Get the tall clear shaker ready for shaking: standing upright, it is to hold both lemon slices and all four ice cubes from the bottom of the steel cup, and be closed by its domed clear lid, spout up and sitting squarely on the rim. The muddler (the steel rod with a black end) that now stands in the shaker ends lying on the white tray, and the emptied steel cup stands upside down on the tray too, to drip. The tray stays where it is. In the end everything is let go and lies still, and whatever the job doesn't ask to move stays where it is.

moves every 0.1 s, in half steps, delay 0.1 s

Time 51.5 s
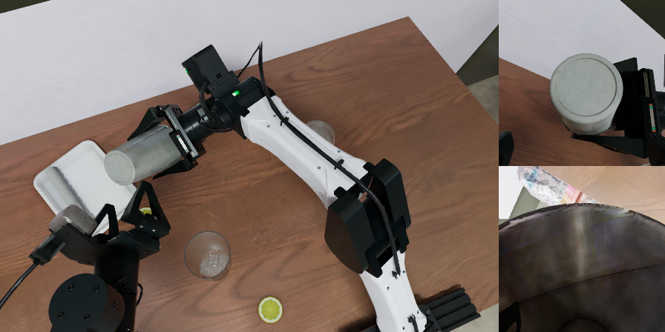C566 R451633312414532460551545426076 L451621291489518598579442519090

L483472555506498500500
L484470556506498500500
L488470551508500501500
L493480545
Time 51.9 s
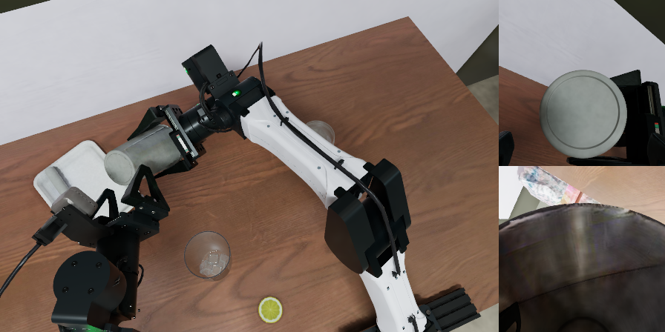C566 R451633312414532460551545426076 L450621298488517598579442520090

L493484534
L494482528
L494480526504502501500
L494484526
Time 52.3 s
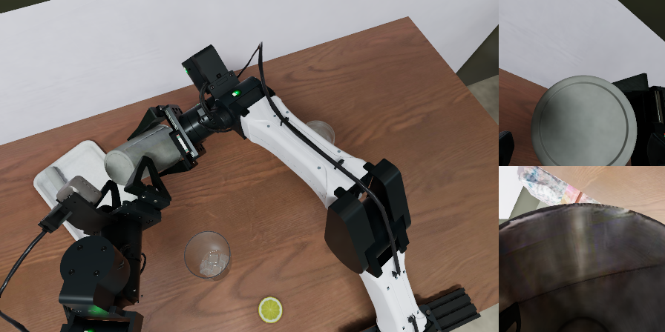C566 R451633312414532460551545426076 L450623302487517598579442520090

L494486526
L494486526502504501500
L495484524
L495480524
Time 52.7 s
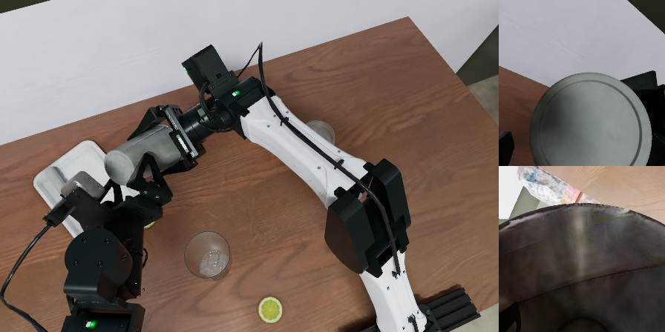C566 R451633312414532460551545426076 L450624304487518597579442521090

L495480519504504501494
L493478517504502501494
L494474515506502502488
L494474515506502502488
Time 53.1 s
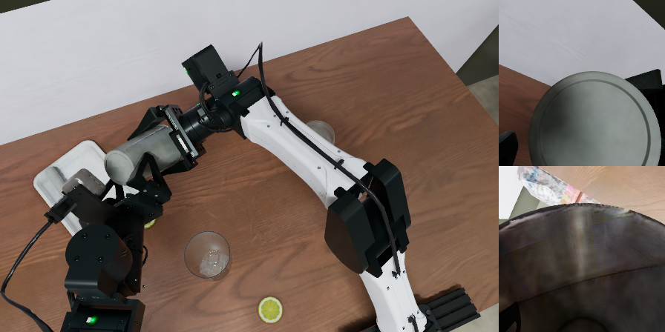C566 R451633312414532460551545426076 L450625304488519597579442521082

L494474515506502502488
L492478514504500501488
L492482510504500501488
L491490505501500503488
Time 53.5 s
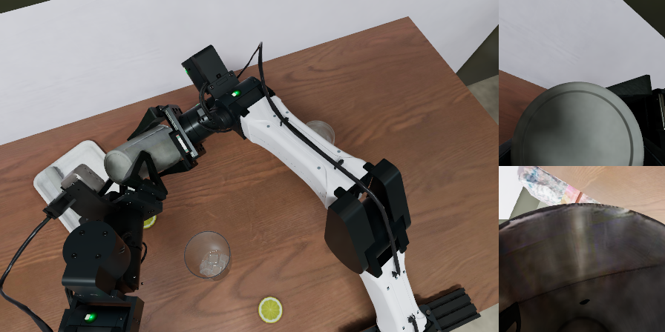C566 R451633312414532460550545426076 L451623306490518598579441519066

L492490503501500503494
L492490503501498503494
L493488502501498503494
L493490502503498503504
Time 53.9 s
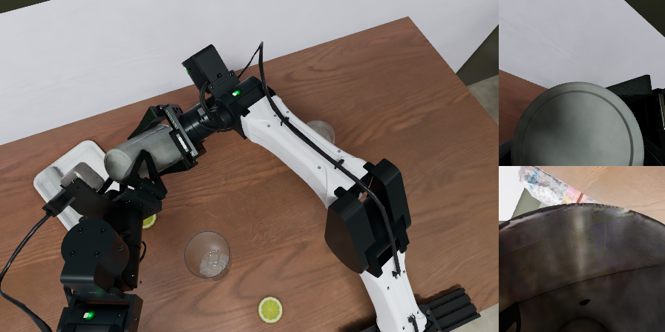C566 R451633312414532461550544426076 L451623306491518598579441519066

L494490500
L494490500
L494490500
L494492500
L494492500
L494492500
L494494500
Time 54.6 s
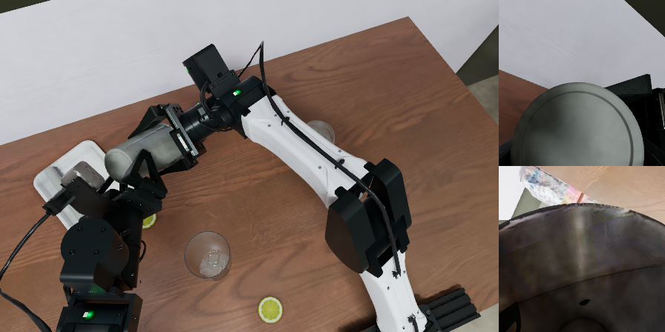C566 R451633312414532461550545426076 L451623306491518598579442518066

L494494500
L494494500
L494494500
L494494500
R501504498 L492494499
R501504498 L492494499
R501504498498498499515 L494494500
R501504498498498499515 L494494500
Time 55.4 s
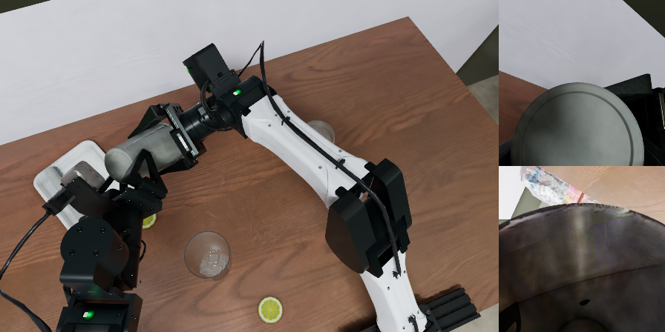C566 R451632312414531461550546427079 L451623306491518598580442518066

R500504500497500497509 L494498500
R496506505498504495500 L499504497498496493500
R498506506497504497500 L499504497498496493500
R498504506 L499504497498496493500
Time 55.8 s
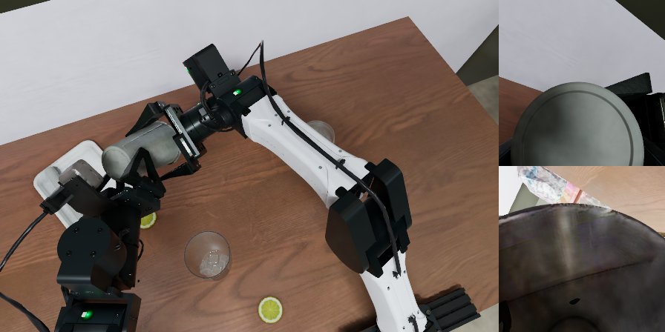C566 R452632312414531460551547428090 L450622307491517598581444517066

R500504506497504497500 L499502497498496493500
R503504508 L498502499500498496500
R515500512 L498508495499498497500
R522496515 L495514490
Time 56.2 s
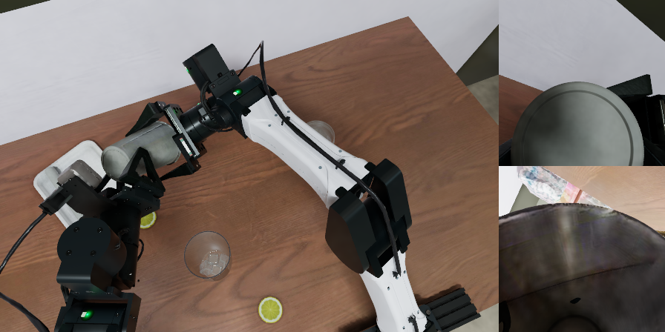C566 R452632311414531460551545427090 L450622307490517598580442518066

R545486526 L489514489
R565472538 L481516488
R553476540508500507500 L479520488
R559482536514496508500 L471526486493498502500
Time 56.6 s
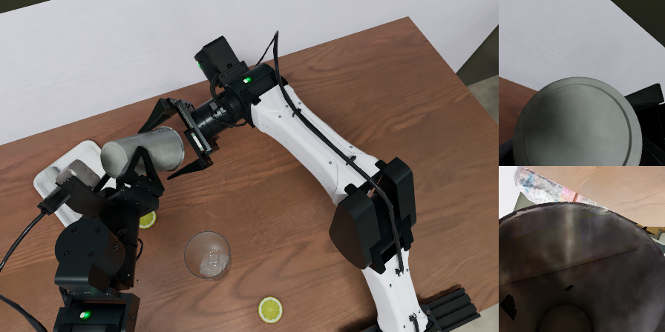C566 R459630313415534460552539424091 L448621306488516598579442519066

R563494527516492504500 L492530486493508502500
R551504524519492505500 L511530489491516501500
R547526512529490503500 L509544495483520506500
R549544485531486493500 L504558500475524509500
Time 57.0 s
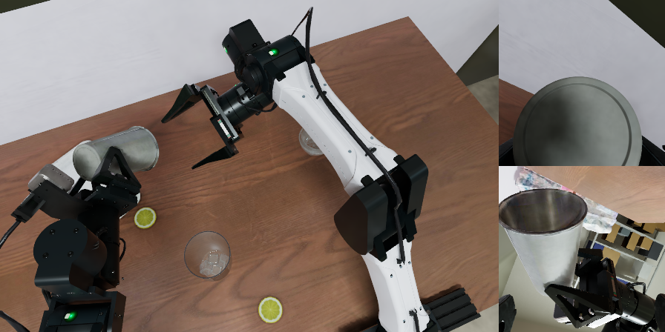C566 R470626315416535459553539425091 L438622305479516596577442527066

R545548473529486488500 L507554505477526510500
R549542461533486487500 L511552515476530512500
R555532453536484486500 L512554524471532512500
R558532445537484482500 L507562526468532515500
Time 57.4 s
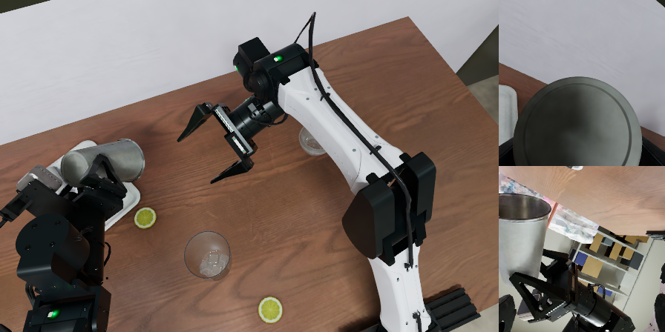C566 R476633309422544456561541432091 L431628305476527593579450535066

R542528463531488486500 L519550523477532510500
R546536464527488485495 L517548522477532510500
R552544460528488483495 L515552523472532511500
R560550451530486479500 L505558526470530512500
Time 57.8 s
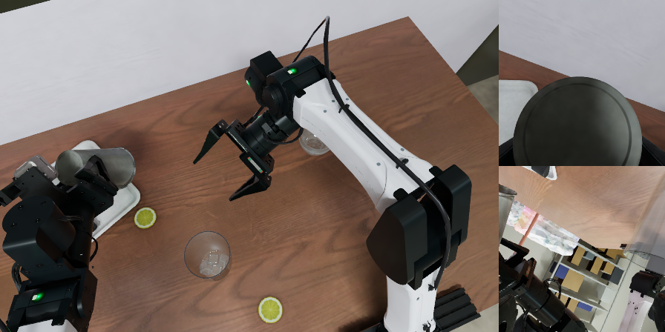C566 R484637301428554457568543441087 L425633307475538589583460540066

R548534465526488484500 L515550521477530508500
R548534465526488484500 L515550521477530508500
R553542458526486482500 L511552521474530507500
R561548449528486479500 L503560525469530507500
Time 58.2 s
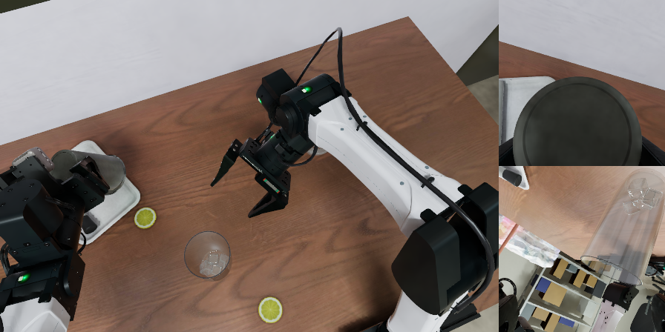C566 R492642294435564459574542448086 L418639309474548584586471543066

R547536463526488484500 L514552520477530504500
R547538463524486483495 L515552523479530505500
R553546458524486482495 L512554524474530505500
R561554449526484478500 L502560527470528505500
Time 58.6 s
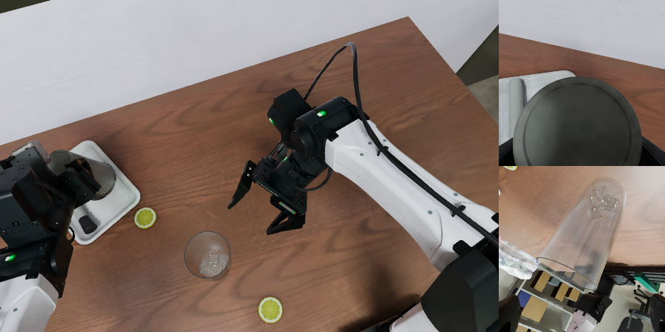C566 R500646286442572462580541456083 L412644312472557578588482545066

R547540463524486482500 L511554521477526504500
R546540464525486480500 L509554521477526504500
R548548459526486478500 L502556522474524505500
R557556447527486474500 L492562525471522508500
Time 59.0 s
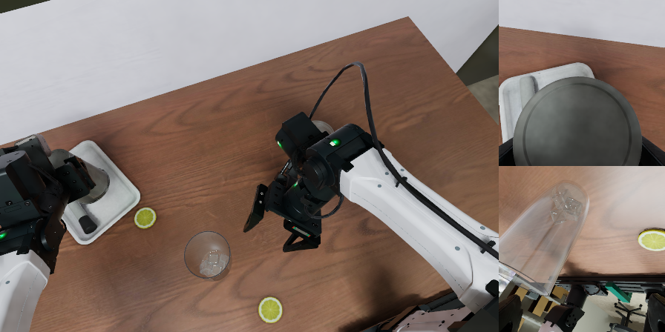C566 R507651278451580466586538465082 L407649314472565571590492543066

R545542466521488480500 L503556519477522504500
R544544466521488478500 L519544512485522500500
R542554458525488475500 L531530508491520494500
R546556449527486474500 L536526508494520493500
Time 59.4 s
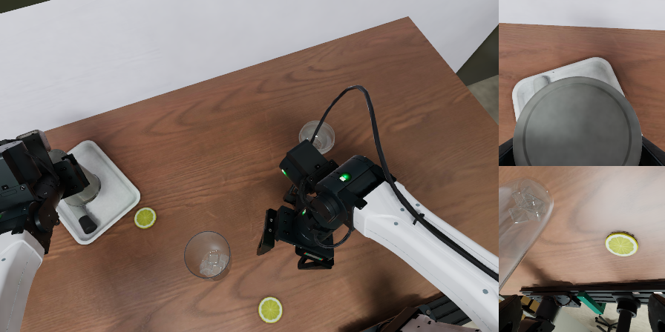C566 R513656270460587471591533475082 L402654316469570565591502542066

R539556449529488470500 L538528508495518491500
R533562449532490467500 L538530506495518491500
R527558459527494470500 L538530506495518490500
R516558463529496469500 L538530506495516490500
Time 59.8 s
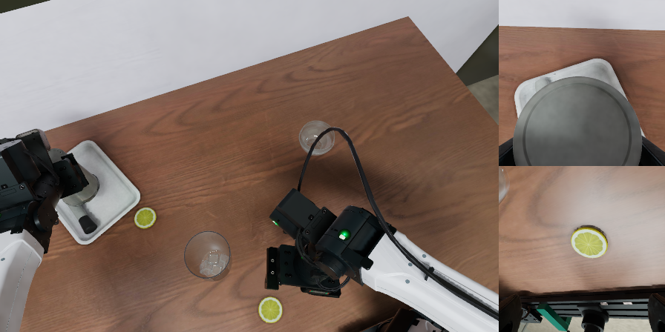C566 R517663258473594478596526491082 L402653316468569565591503541066

R502558468531498469500 L535526505495514490500
R498554471531498471500 L527520502497512490500
R498548484527504474500 L521512502498508493500
R494546493524506477500 L514508501500506496500
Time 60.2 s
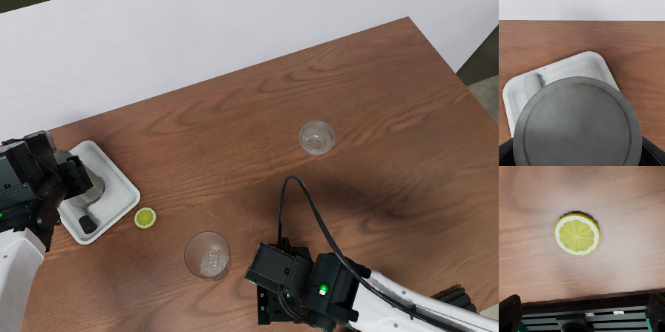C566 R515669249485598488599515502082 L404656316473571565593501537066

R492540499521506480500 L509508499
R492534503519506484500 L507508498
R489526506520504488500 L503508497
R484518509518504492500 L501508496
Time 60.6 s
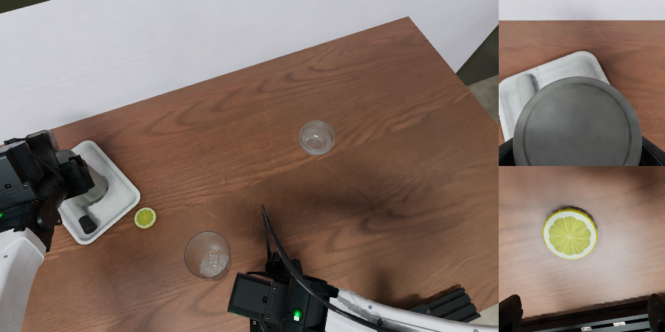C566 R514674245495600493600505504082 L405656317476571566594499535066

R481514510517502496500 L500506496
R477510510516502498500
R475510509516500498500
R477510510516500498500
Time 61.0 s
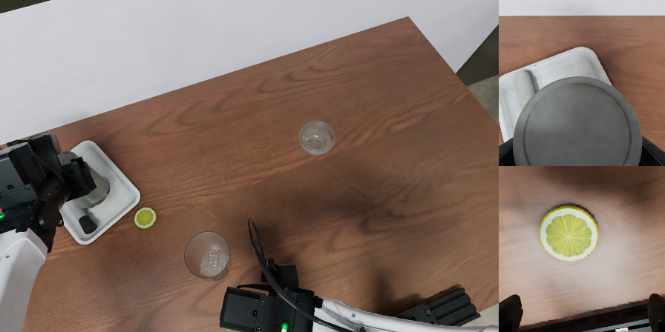C566 R513676244499600497600501505082 L406657316476572565594499535066

R480506514513502499500
R483504517512504503500
R485502518512502503500
R487502516510502502500
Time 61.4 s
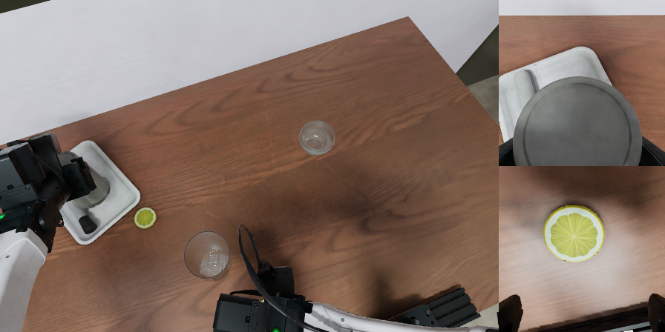C566 R512677243501600499600499505082 L406657316476572565594499535066

R488504515510502502500
R488502515510502502500
R491502512508500501500
R494502509
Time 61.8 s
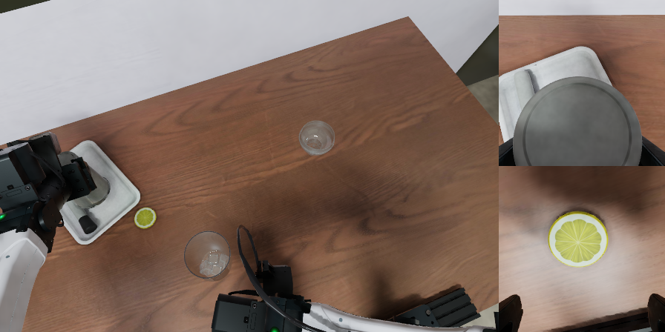C566 R511677244500600501600500504082 L406657316476572565594499535066

R496502505
hold
hold
hold
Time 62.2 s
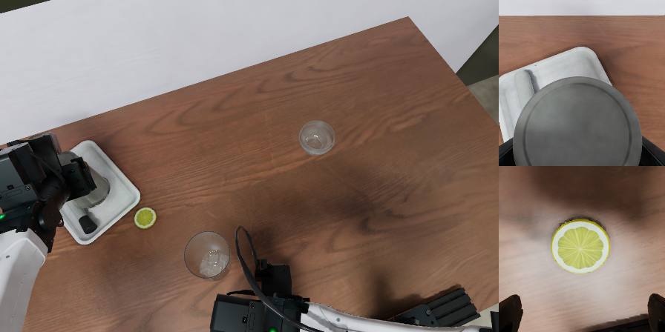C566 R511677245500600503600500504082 L406657316476572565594499535066

hold
L499514502498500499500
L499528502
L499540502
L500548500493500497500
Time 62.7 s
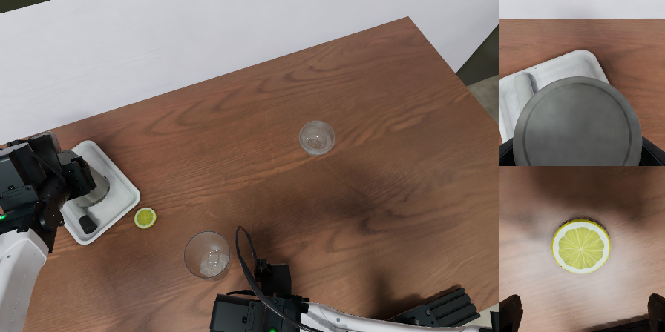C566 R511677245500600503600500504082 L405658317476571566594499535066

L501538498493500497500
L499526502
L499522504
L498526506500498500500
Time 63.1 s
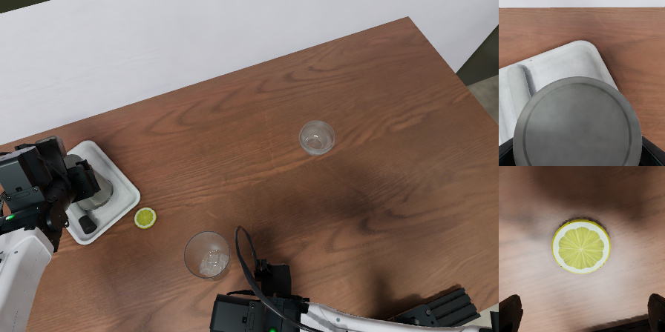C566 R511677245500600503600500504082 L405662317477573565594499535066

L499524504
L499524502
L499524504
L499522504500498500500
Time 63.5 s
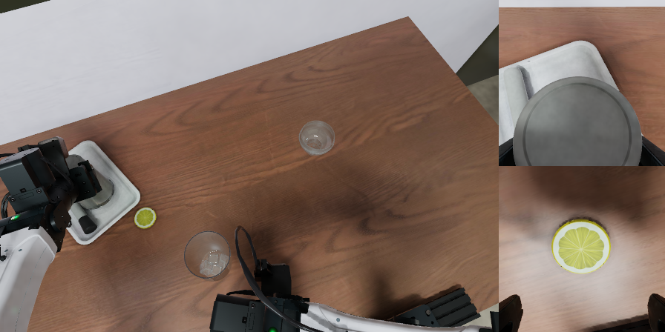C566 R511677245500600503600500504082 L405664318476572565594499535066

L499520502498498499522
L501518498496498499522
L501518498496498499513
L501518498
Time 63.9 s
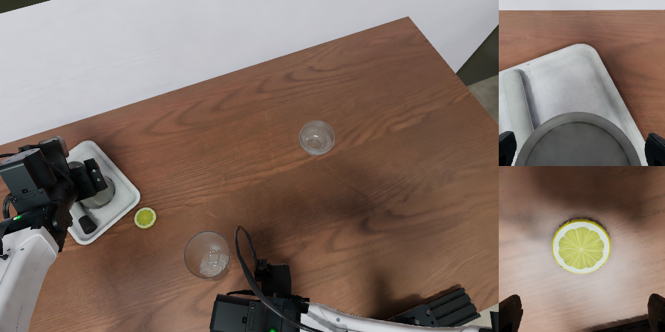C566 R511677245500600503600500504082 L405665319476571566594499535087

L501518498
L501516496
L501510498
L501506498
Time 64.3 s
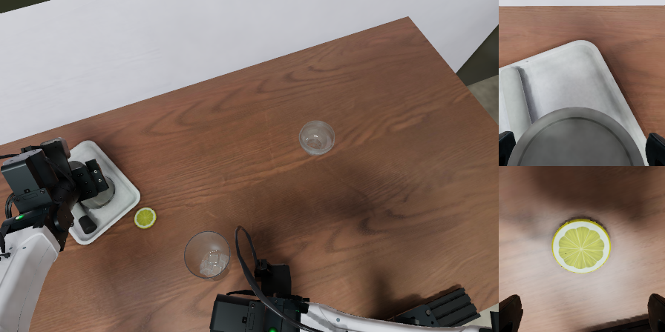C566 R511677245500600503600500504082 L405666319476572566594500535087

L501504498
hold
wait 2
R510526508499502497500 L502476494502500501500
R519550516500504496500 L503454493506500502500
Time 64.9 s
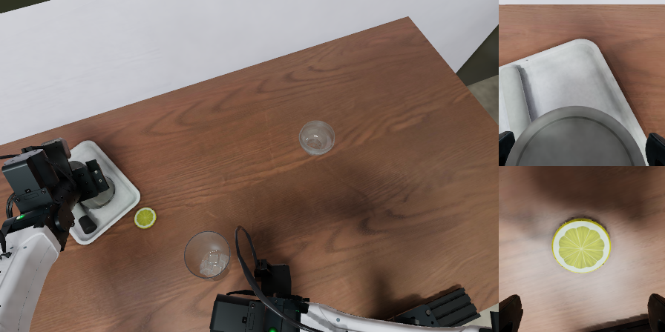C566 R510678245499600503600501504082 L405667318476572565594499535087

R534560518498504489500 L504440491507500503500
R539560515499502487500 L504420491509500504500
R523548511499500491500 L504406491511500504500
R519540507500498494500 L502404494513500505500
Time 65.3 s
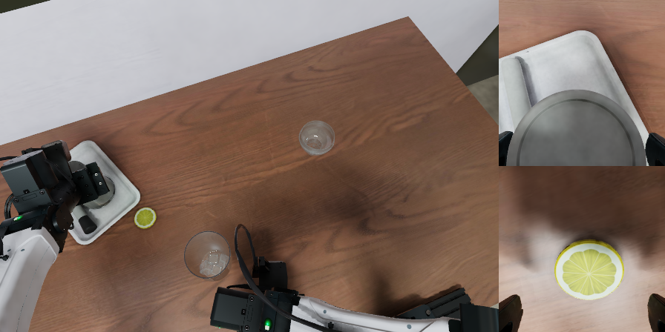C566 R509684247498600503600502503082 L406666316476574563593500536087

R524532505498500493500 L499414502515500506500
R526528504498500493500 L500422500513500505500
R526524504498500493500 L501426496509502504500
R527524502499500491500 L502426494509502504500
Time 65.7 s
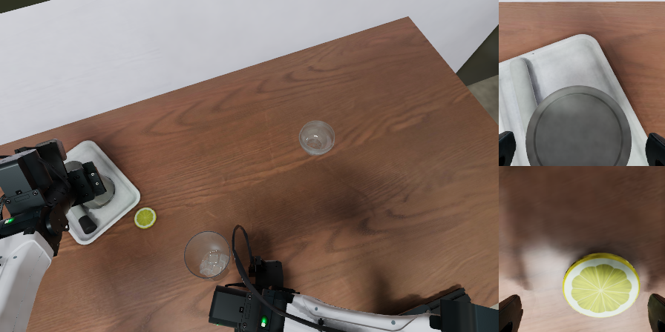C566 R507687248496600504600504504082 L406662314476574563593500536087

R529522503499502491500 L501420496511502504500
R527522502499502491500 L503418499511502504500
R527522502498502493500 L501420498511502504500
R529520503498502493500 L498422506513502505500
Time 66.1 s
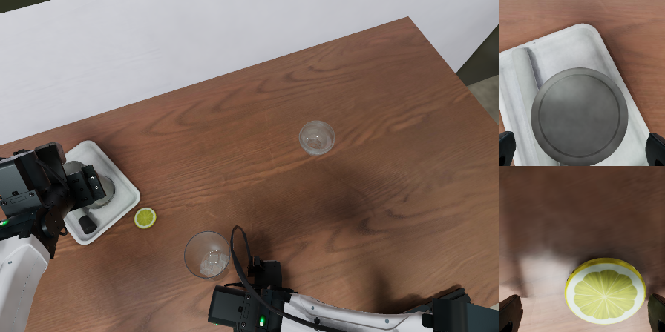C566 R507689248496600504600504505082 L407661311477577560593500536087

R529520503499502491500 L497422512517502507500
R529518503499502491500 L497424514517502507500
R529518503499502491500 L497424514517502507500
R527516502498502493500 L497426514517502507500
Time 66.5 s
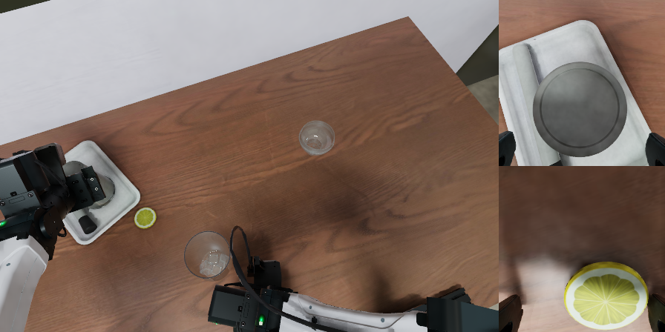C566 R507689248496600504600503505082 L408660310478577559593500536087

R527516502498502493495 L497426514517502507500
R530514501498502493495 L497436514515500506500
R530514501499502491494 L496460509509500504500
R523510501498502493494 L499490504
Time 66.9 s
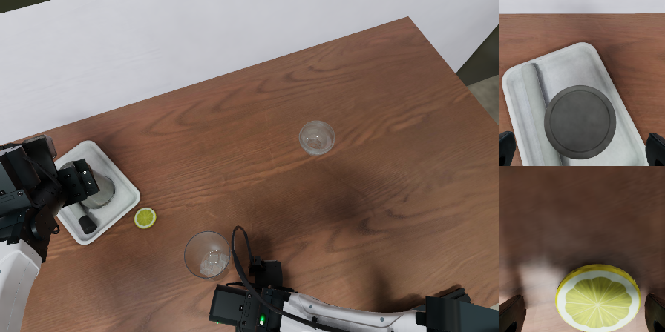C566 R508690249497600503600503504077 L407651312476572565593500536087

R519508501500500496494 L500506500
R515508500500500496494 L500508500
R513508501500500496494 L500508500
R513508501501500496494 L500508500
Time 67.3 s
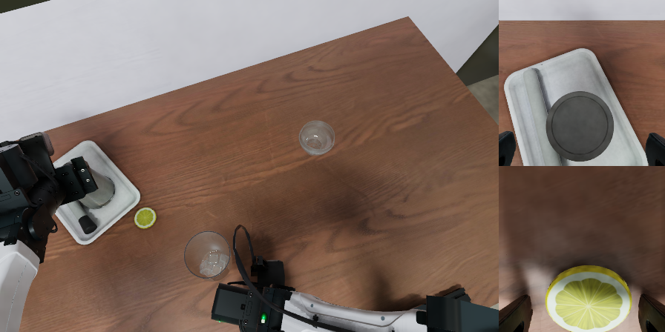C566 R509690249498600503600502504068 L407650312475572565593500536087

R511508500501500498494 L500508500
R509508499501500498494 L500508500
R506506500501500498494 L500508500
R504506500501500498494 L500506500
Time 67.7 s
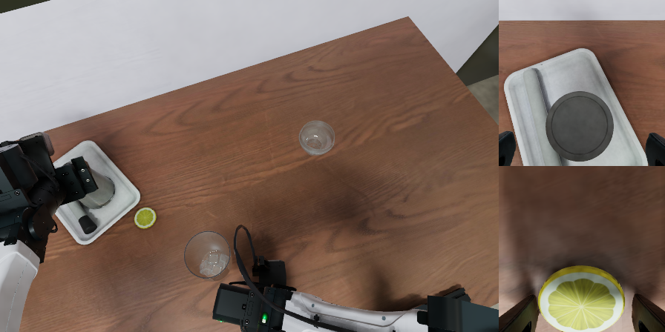C566 R510690249499600503600501504060 L407650312475572565593500535087

R502506501500500500494 L500506500
R500506500500500500494 L498506499
R500506500500500500494 L498506499
R500506500500500500494 L498506499
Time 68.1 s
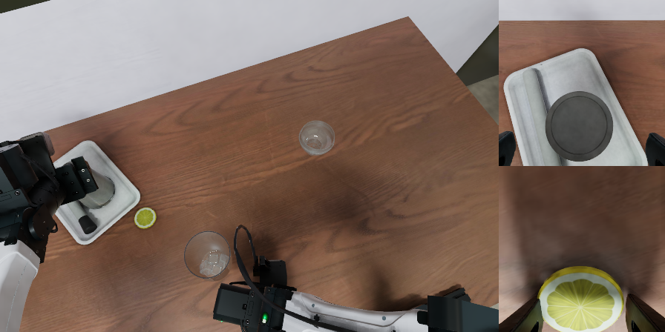C566 R510690249500600503600500504052 L407650312476572565594500535087

R500506500500500500494 L498506499
R500506500500500500495 L498506499
R500506500500500500495 L500506500
R500506500500500500507 L500506500
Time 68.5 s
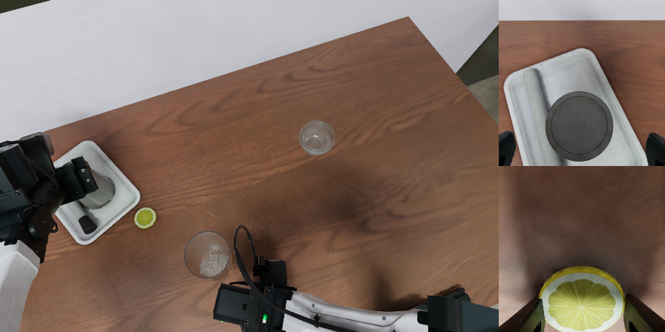C566 R510690249500600503600500504050 L407650312475572565594500535087

R500506500 L498506499
R500506500 L500506500
R500506500 L500504500
R500506500
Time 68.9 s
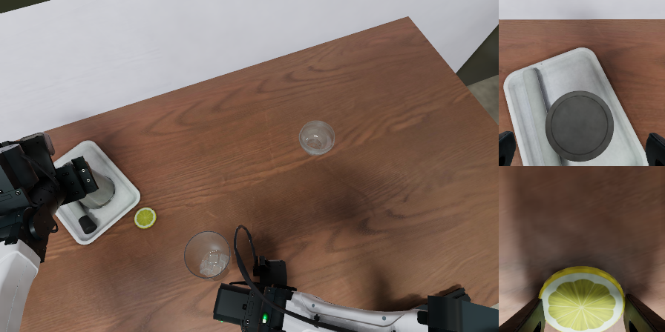C566 R510690249500600503600500504050 L407651312475572565593500536087

R500506500
R500506500
R500506500
R500506500
R500506500
R500506500
R500506500
R500506500
R488458504502500505500
R476410508502500511500
R465362512504496512500
R449332521506492517500
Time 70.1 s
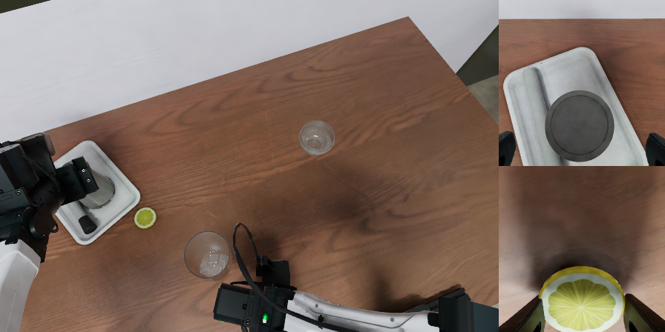C566 R512685249503600503600497504050 L407651312475572565593500536087

R453334522509488516500
R460342525509484514500
R460346530510482513500
R459348533512480513500
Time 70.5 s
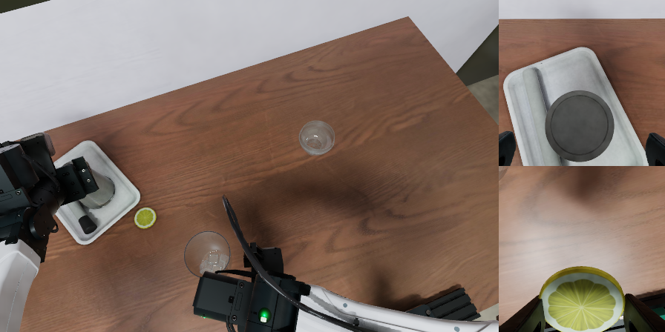C566 R507661251501600503600499510050 L407651312475572565593500536087

R452356541516474513500
R450370545518470509500
R444404555519462505500
R440432560519458505500
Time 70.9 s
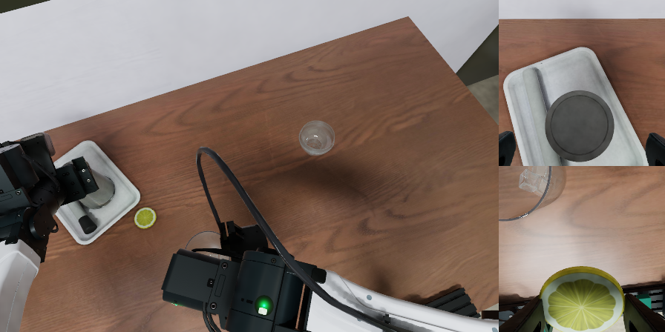C566 R499639256495600508598504522050 L407651312475572565593500536087

R461460545516466502500
R464490542516466502500
R459506544516466504500
R456512547517468505500
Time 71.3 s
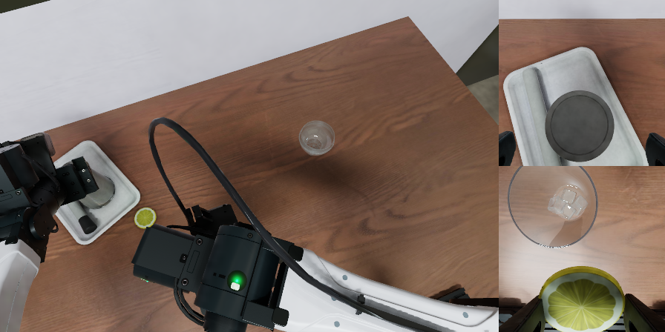C566 R491636263491599513592504539050 L407651312475572565593500536087

R465520540514470501500
R475518531513474501500
R483522526510480497500
R490524520509484495500
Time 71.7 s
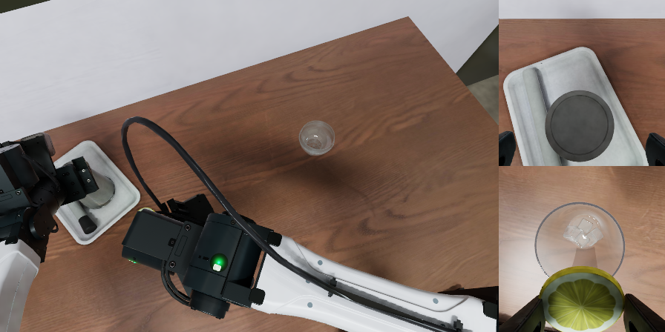C566 R483639269485597517586505552050 L407651312475572565593500536087

R493520517508488497500
R496514516508490497500
R496510516507492498500
R496512516505492498500
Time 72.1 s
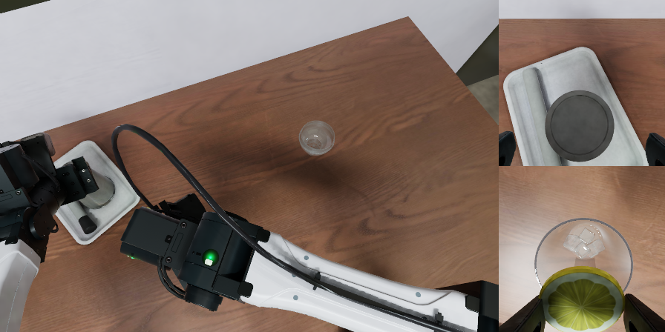C566 R481643271484597518582503557050 L407651312475572565593500536087

R497514514505494498500
R497514514505494498500
R499508508503496497500
R503504508
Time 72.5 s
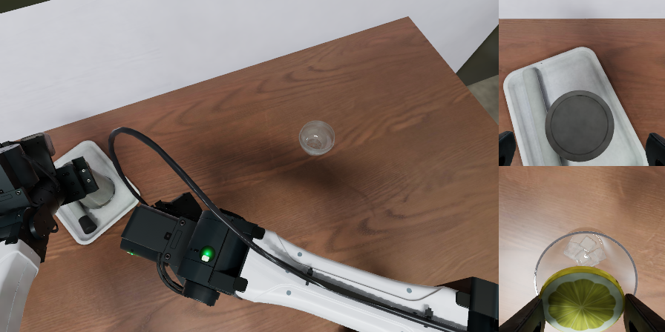C566 R479645272483597519580503560050 L407651312475572565593500536087

R504500506
R504498506
R505498504
R505498504
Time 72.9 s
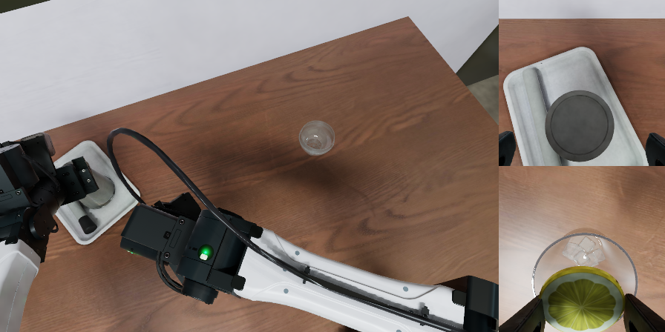C566 R479645272483597519579502561050 L407651312475572565593500536087

R503498503
R503498503
hold
hold
hold
